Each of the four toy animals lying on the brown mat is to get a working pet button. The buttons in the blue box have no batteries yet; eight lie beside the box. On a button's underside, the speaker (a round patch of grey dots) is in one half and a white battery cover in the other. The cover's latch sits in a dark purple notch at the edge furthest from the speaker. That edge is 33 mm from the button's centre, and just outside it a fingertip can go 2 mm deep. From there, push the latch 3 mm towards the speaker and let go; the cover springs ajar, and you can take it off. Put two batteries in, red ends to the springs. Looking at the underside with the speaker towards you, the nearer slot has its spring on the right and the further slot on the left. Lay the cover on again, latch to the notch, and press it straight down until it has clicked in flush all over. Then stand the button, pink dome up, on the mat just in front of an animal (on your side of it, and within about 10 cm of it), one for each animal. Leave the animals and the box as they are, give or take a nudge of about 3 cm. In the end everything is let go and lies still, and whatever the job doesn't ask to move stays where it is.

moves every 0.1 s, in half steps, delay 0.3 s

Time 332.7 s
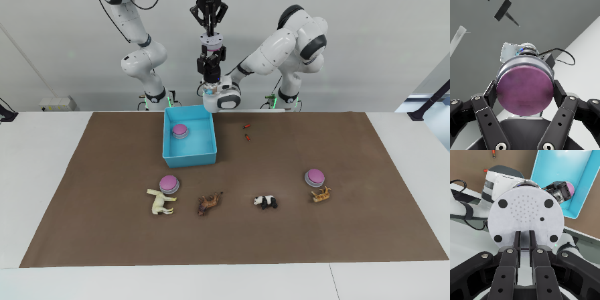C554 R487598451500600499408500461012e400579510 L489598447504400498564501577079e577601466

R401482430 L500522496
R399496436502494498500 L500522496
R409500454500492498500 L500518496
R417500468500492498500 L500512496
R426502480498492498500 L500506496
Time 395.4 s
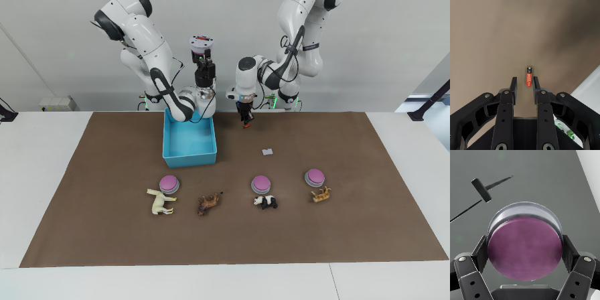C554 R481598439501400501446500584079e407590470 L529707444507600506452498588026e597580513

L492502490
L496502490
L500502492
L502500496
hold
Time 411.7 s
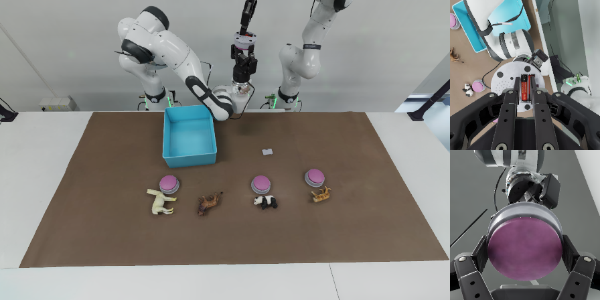C554 R520598448501400500446500584079e426604458 L517596451482598502526502597017e611581518

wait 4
L504478498
L504454496
R498502498502500494490 L533446473502496500540
R500502498506500490490 L555448445502492500540
R500502498504500490490 L588470410506474498540
R504504496504500492490 L610492388508460494530
R504506494504502496490 L612536378510444492517
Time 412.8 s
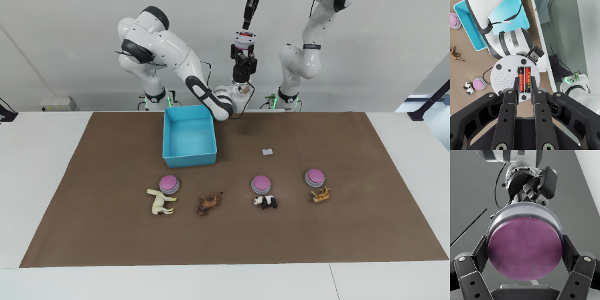C554 R520598448500400500445500584079e426604458 L521591452482598502525503597025e611580518

R502506494 L604570380510432490500
R500506494 L574616395512426488500
R500504496 L548652409510424488500
R500502496 L530676423510422490500
L525686433508422490500
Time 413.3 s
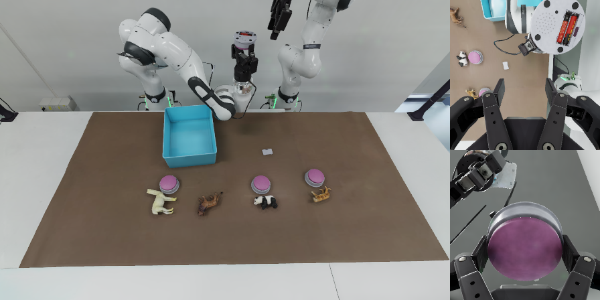C554 R520598448497400499445501583079e427605458 L542592433483599502494497600062e611580517

L529688441506422490500
L533684445504422490500
L533680449502422490500
L533678447502422490500
L531678445502422490500
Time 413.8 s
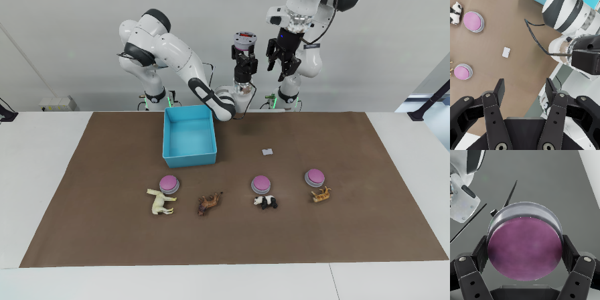C554 R520598447497400498445500584079e427606457 L548622418489599503446491583062e611580518

L531680439502422490500
L529682435500422488500
L527682433500422488500
L525682437500422488500
L525682439500422488500
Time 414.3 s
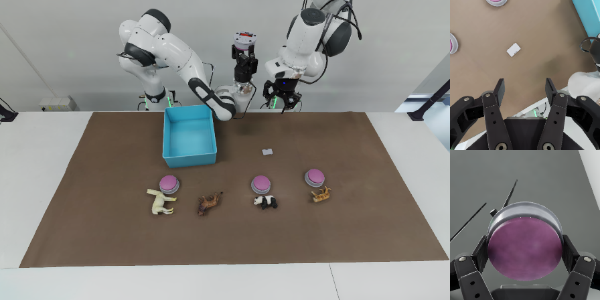C554 R520598448496400498446500584079e427606457 L553654408492600502411492545062e608580516

L523670448500432488500
L519660458500444490500
L513636470498462492500
L506616480498474494500
L504592488498484496500
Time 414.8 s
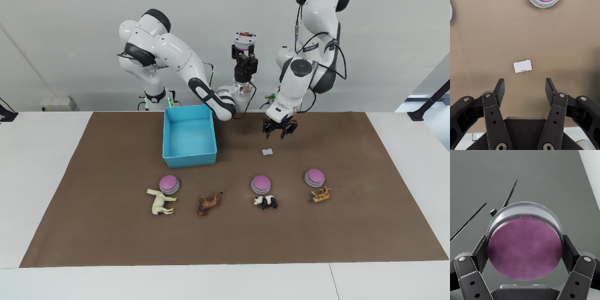C554 R520598448496400498446500584079e427606457 L558690397497600501400497494062e599581503

L502574494498492498500
L502548496
L500530496
L500516498
L498510498
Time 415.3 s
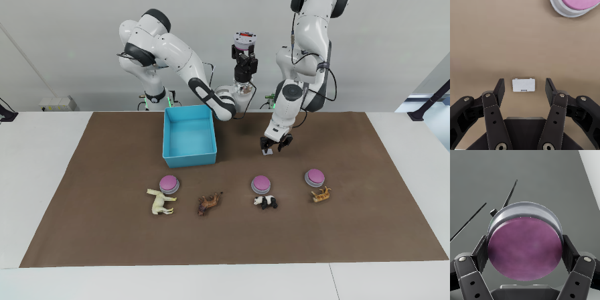C554 R520598448496400498446500584079e427606457 L559707395500600501401500484062e594583494

L498510498
L498510498
L500510498
L500508500
L500506500
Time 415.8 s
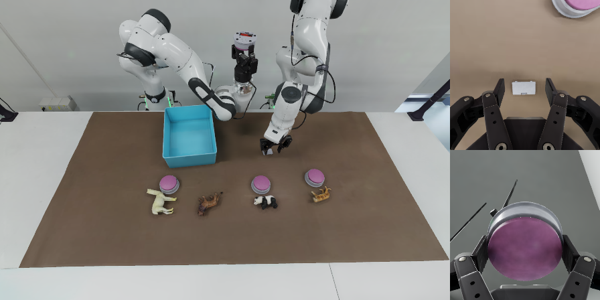C554 R520598448496400498446500584079e427606457 L559707395500600500401500484062e593583493

L498504500
hold
hold
hold
hold
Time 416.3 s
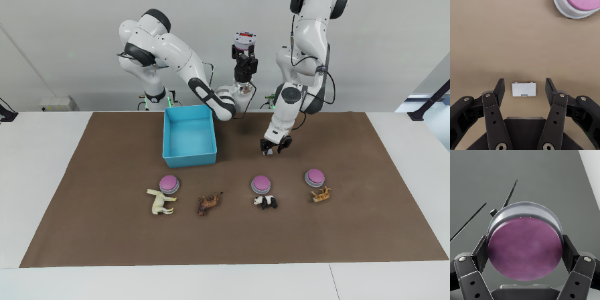C554 R520598448496400498446500584079e427606457 L559709395500600500401500483062e593583493

hold
L498508518
L495518538
L495526556
L495530568
L497528564
L497522558
L499518544
L499516532
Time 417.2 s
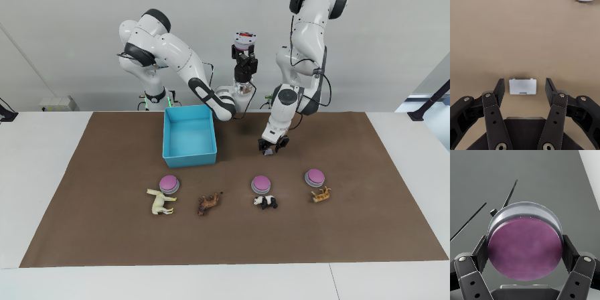C554 R520598448496400498446500584079e427606457 L558714400500600501402500483062e593584493

L500514522
L498512516
L496510512
L496512510
L496512508
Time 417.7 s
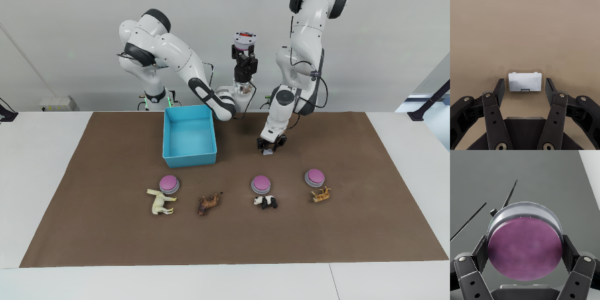C554 R520598448496400498446500584079e427606457 L558720406500600500402500483062e593583494

L494512506
L494510506
L494506504
L494504504
L494502504
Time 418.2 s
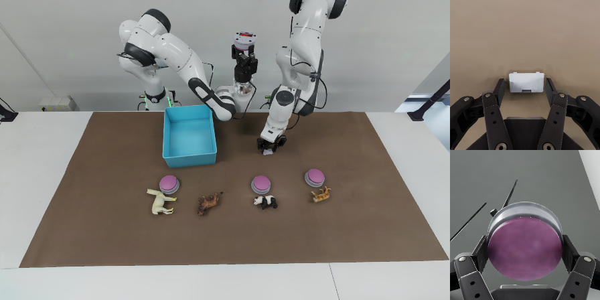C554 R520598448496400498446500584079e427606457 L559722406500600500402500483062e592583493

L494502504
L494502504
L498502504
L500500502
hold
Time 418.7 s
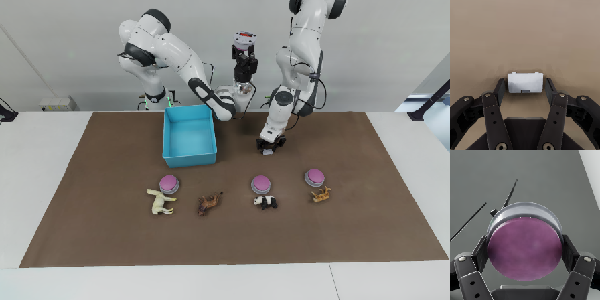C554 R520598448496400498446500584079e427606457 L558722407500600500401500483062e592584493

L504500498
hold
hold
hold
hold
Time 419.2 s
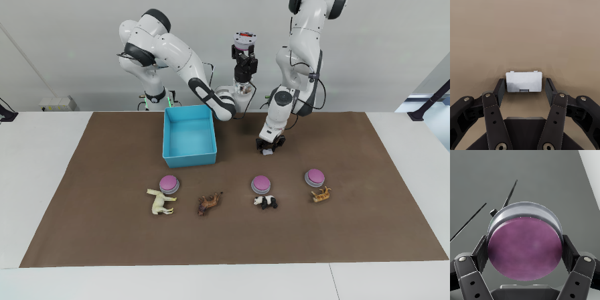C554 R520598448497400498446500584079e427606457 L558722407500600500401500483062e592584493

hold
L500498500500500500468
L500496500500500500468
L500496500500500500470
L500498500500500500481
L500478500500500500481
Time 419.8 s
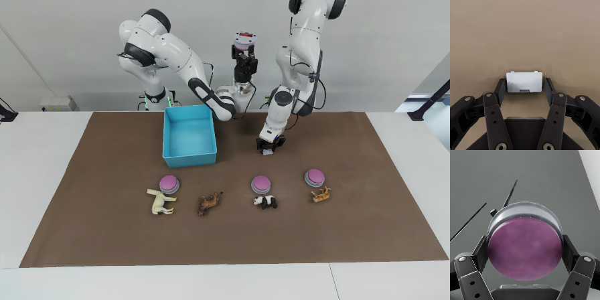C554 R520598448497400498446500584079e427606457 L558722407500600500401500483049e592584493

L500460500500500500481
L502424500
L502392502
L502352506500504500490
L502326510500508498490
L502308518498514496490
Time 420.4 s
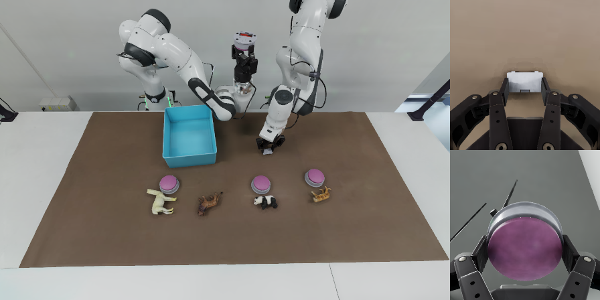C554 R520598448497400498446500584079e427606457 L557719406499600500401499483049e593583495

L500302524498516496490
L493304530498518494490
L489308534498520494490
L487314534496522492490
L487316532496522492490
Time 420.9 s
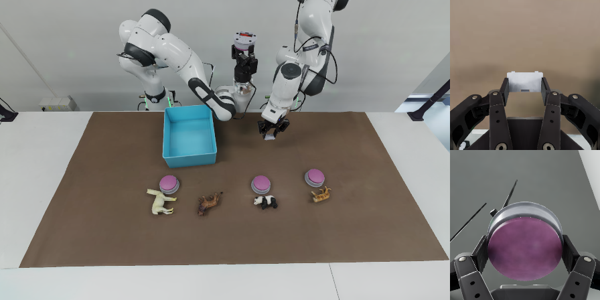C554 R520598448497400498446500584079e427606457 L554686409497600501401497488049e603580510

L489316532496522490490
L489316530496522490490
L489316530496520490490
L489316528496520490490
L489316528498520490490
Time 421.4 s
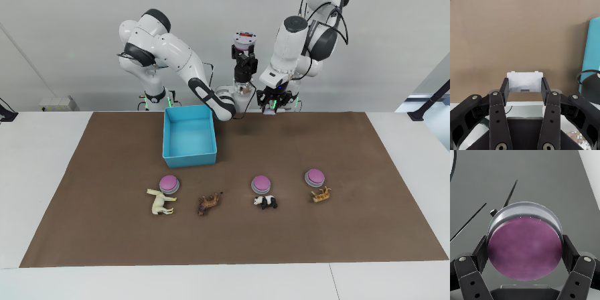C554 R520598448497400498446500584079e427606457 L548656415496600501400496498049e609580518

L487314528498520490490
L483316526498520492490
L478318520498520492490
L465328531500518490490
L453336543500518490490
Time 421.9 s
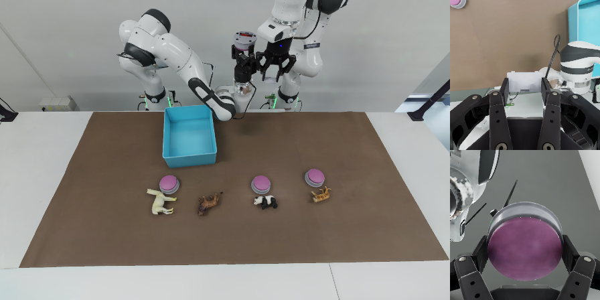C554 R520598448497400498446500584079e427606457 L544622422497600500401497510049e608580519

L431374569502518492490
L416406590502516494490
L416448598502510494490
L426474599500506494490
L444494585
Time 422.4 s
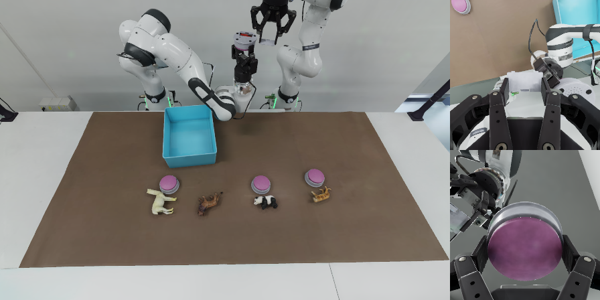C554 R520598448497400498446500584079e427606457 L534592434499600500403499524049e600580512

L459504573
L479518552
L493530538
L504536522
L512536516
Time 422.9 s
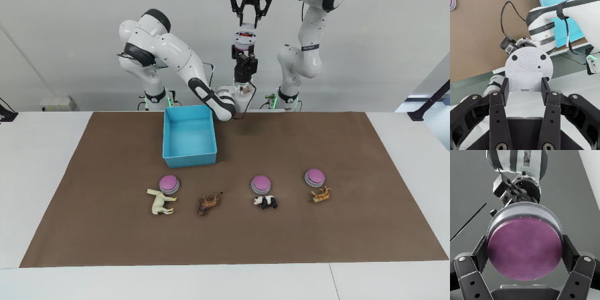C554 R520598448497400498446500584079e427606457 L521590449501600499404501528049e597580512

L516524516
L518512516
L518504516
L518498514
L516498512
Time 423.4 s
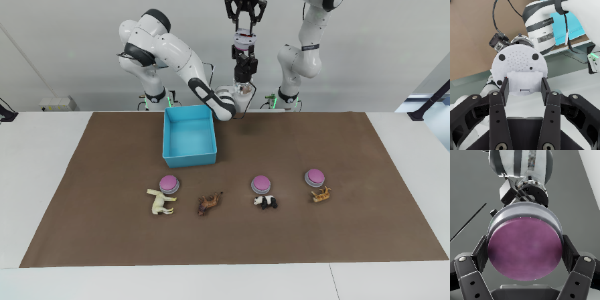C554 R520598448497400498446500584079e427606457 L518596451502600501404502528049e598580513

L514498510
L512498510
L508500506
L506500502
L504502498
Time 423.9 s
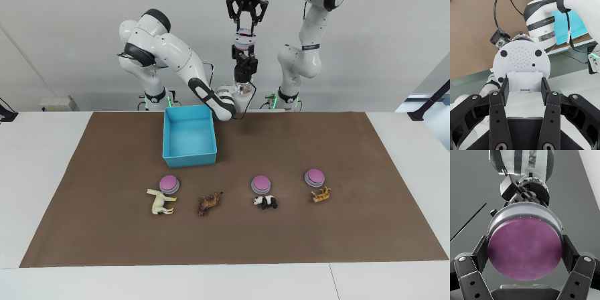C554 R520598448497400498446500584079e427606457 L520596452502600500404502527049e600580515

L502502494
L500500494
L498500496
hold
hold
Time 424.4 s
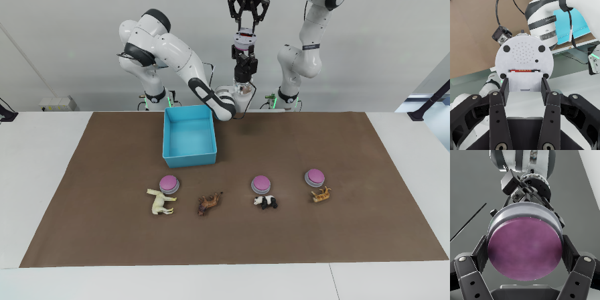C554 R520598448497400498446500584079e427606457 L521596453502600500403502526049e601580516

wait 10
L500502498
L502508498
L502506500
L502506500
L504506500
L504506500
L504506502
L504506502
L504506502
L504504502
L504502502
L504500502
L504500502
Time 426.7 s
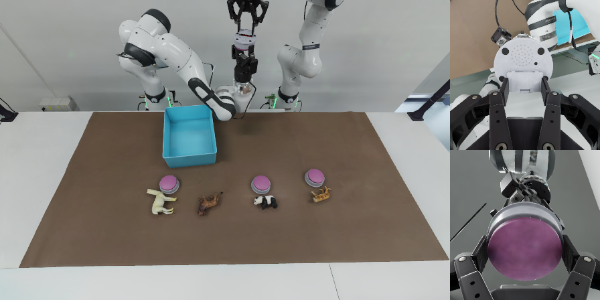C554 R520598448497400498446500584079e427606457 L520597452502600500404502526049e601580516

L504500502
L504500502
L504498502
L504498502
hold
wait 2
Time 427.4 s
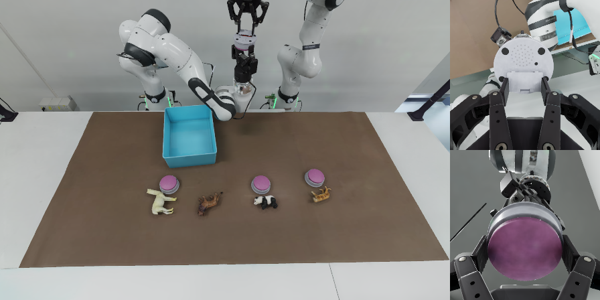C554 R520598448497400498446500584079e427606457 L520597453502600500404502526049e601580517

hold
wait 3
L500500498502500500514
L500500498502500500510
L500500498502500500510
hold
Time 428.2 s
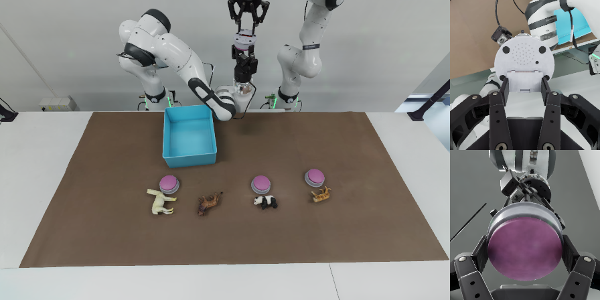C554 R520598448497400498446500584079e427606457 L521597453502600500404502526049e601580517

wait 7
L494490498
L492478492
L492478492
L492482492
L494488494500500500460
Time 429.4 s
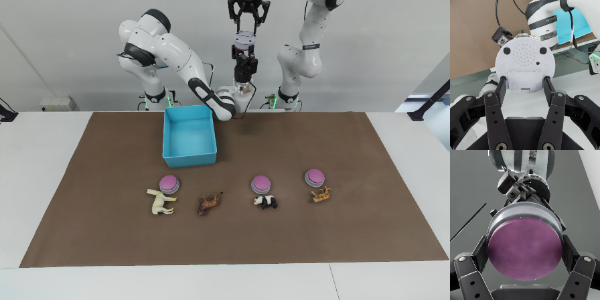C554 R520598448497400498446500584079e427606457 L521597452502600500404502526059e601580517

L496492496500500500460
L498492498500500500460
L500492500500500500472
L500492500500500500488
L498496498500500500495
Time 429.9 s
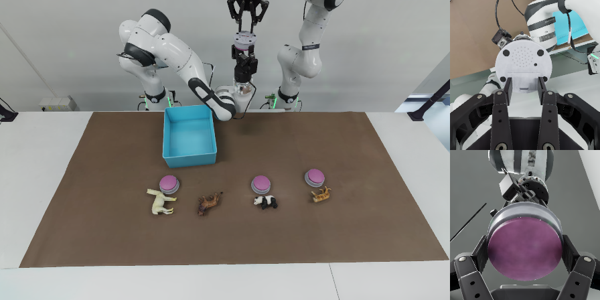C554 R520598448497400498446500584079e427606457 L520595452502600500404502526032e600580515

hold
hold
hold
hold
hold
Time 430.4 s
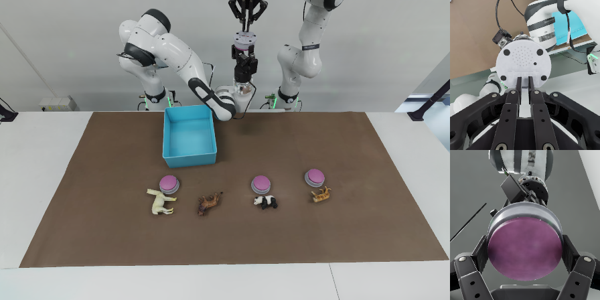C554 R520598448497400498446500584079e427606457 L520594451502600500404501526012e599580515

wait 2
L502506502
L502512502
L504516504
L504520504
L506524502
L508526502
L508532502
L510536504
L512540508
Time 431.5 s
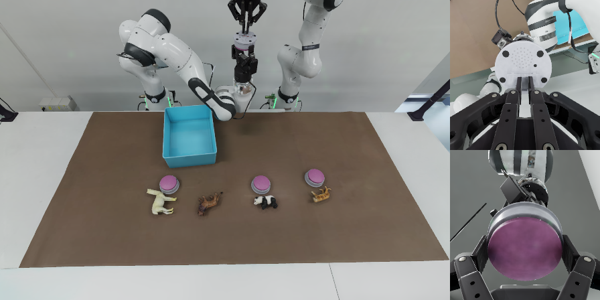C554 R520598448497400498446500584079e427606457 L520596451503600501404502526012e599580514

L514548512
R500496502 L512546512
R500494500 L512544510
R500494500 L510538508
R500492500 L510538508
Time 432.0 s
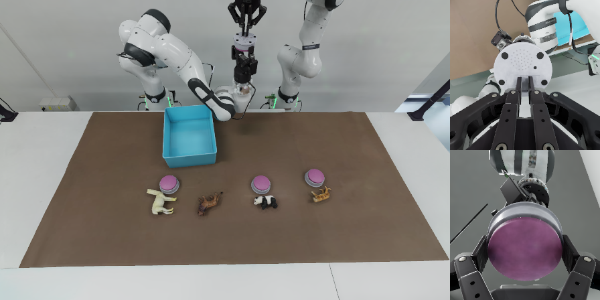C554 R520599448498400498446499584079e427606457 L520598451502600500404502526012e601580516

R500492500 L510538508
R500492500 L510538508
R500492500 L508510508
R500494500 L506484506
R500494500 L518452500
L530424493
R500510500 L563438473
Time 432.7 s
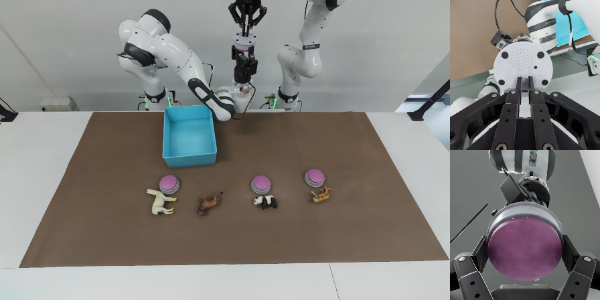C554 R520599448497400498446500584079e427606457 L520598451500600499404501526012e602580517

R500518500 L593460456
R500520500 L605486450
R500520500 L611500456
R500518500 L601504470
R500512498 L592508482
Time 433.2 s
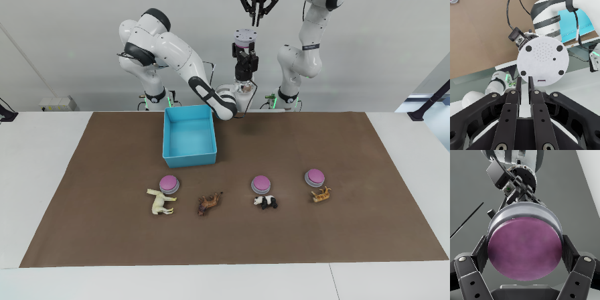C554 R520596448495400499446502584079e427606457 L530588449501600501404500527012e601580515

R498506498 L578510488494498496500
L570512491494498496500
L550514495494500496500
L536514499496500496500
L524514500496500496500
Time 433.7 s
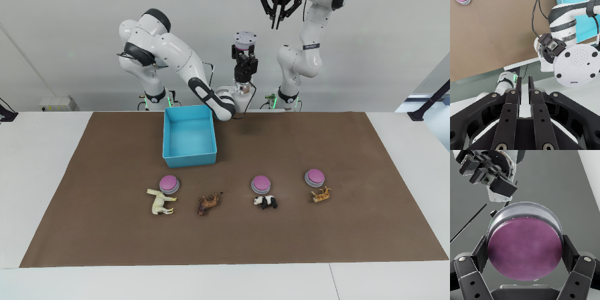C554 R520598448497400498446500584079e427606457 L545587442500600502403499526012e605580516

L518512500494500496500
L518512500494500496500
L518510500494500496500
L514508500
L506506502
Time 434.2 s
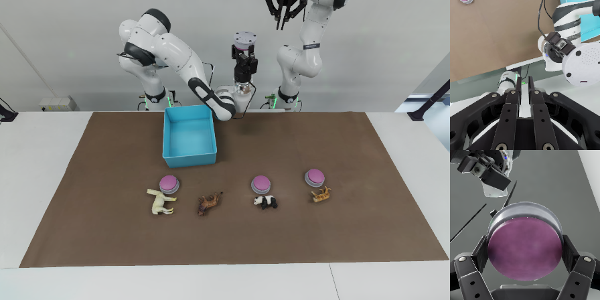C554 R520598448497400498446500584079e427606457 L548587442500600502404499526012e606580518

L502504502
L498504502
L496502500
L494500498
L496498498
